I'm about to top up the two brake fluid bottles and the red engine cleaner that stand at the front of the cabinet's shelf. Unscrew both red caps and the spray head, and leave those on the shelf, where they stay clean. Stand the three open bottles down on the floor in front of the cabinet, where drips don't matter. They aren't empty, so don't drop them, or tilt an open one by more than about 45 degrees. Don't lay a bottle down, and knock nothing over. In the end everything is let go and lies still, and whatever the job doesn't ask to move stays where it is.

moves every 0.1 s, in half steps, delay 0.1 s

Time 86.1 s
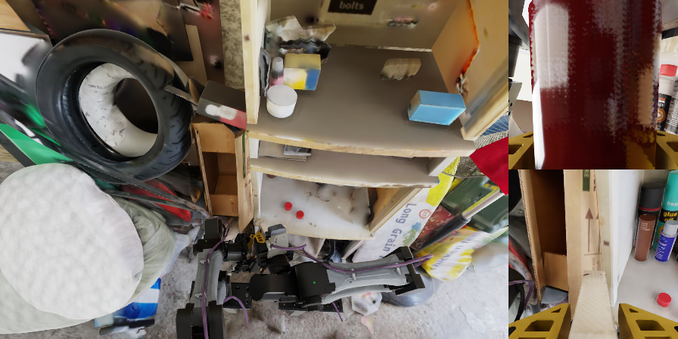C558 R503683315470525592595509529028 L504721309590542512477522595059

R498524498503498490490
R500524498503498490490
R500524498503498490490
R500524498503498490490
R498524498503498490490
R500524498503498490490
R500522498501498490490
R500522500501498490490
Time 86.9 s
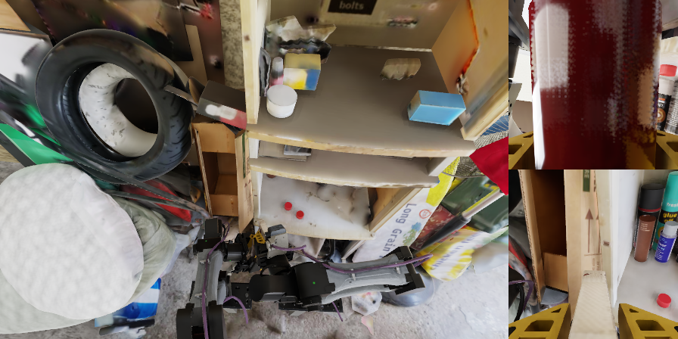C558 R503684314470524592595509529028 L504721309590542512477522595059

R500522500501498490490
R500522498501498490490
R498522498501498490490
R500522500501498490490
R500522500501498490490
R500522498501498490490
R500522498501498490490
R500522500501498488490
R500522500501498490490
R500522500501498490490
R500522498501498490490
R500522498501498490490
R500522500499498490490
R500522500499498490490
R500522498501498490490
R500522498501498488490
R500522500499498490490
R500522500499498490540
R500522498499498488540
R498522498499498488540
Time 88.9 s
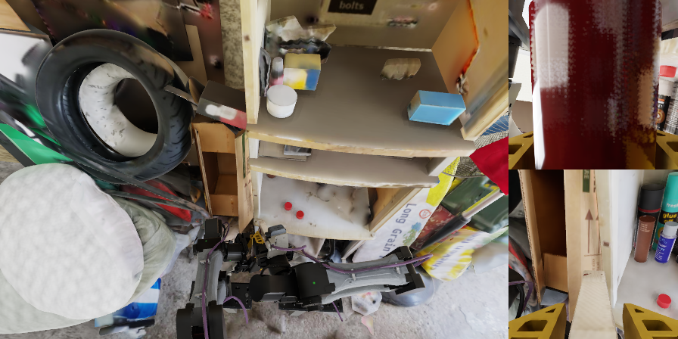C558 R503683315470523593595509528049 L504721309590543512476522595059

R498524498499496490512 L502496500
R496526498497496488507 L502496502
R496526498497496488500 L502496502
R496526496497496488500 L502496502
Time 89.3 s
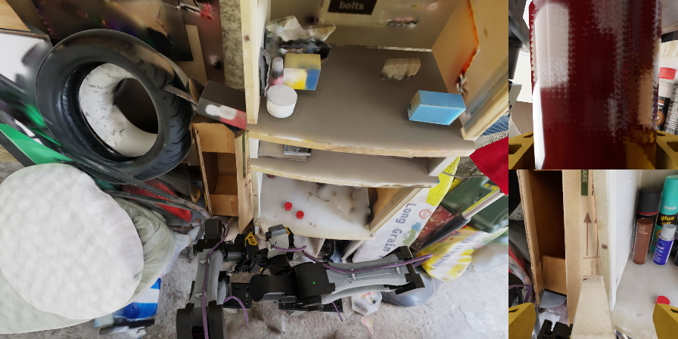C558 R503683315471522593596509528075 L504722309589543512476523595059

R496526496497496488500 L502496502
R496528496497496488500 L502496502
R496524494487490489500 L498504506504500504490
R497520492477486488500 L495514508505500508490
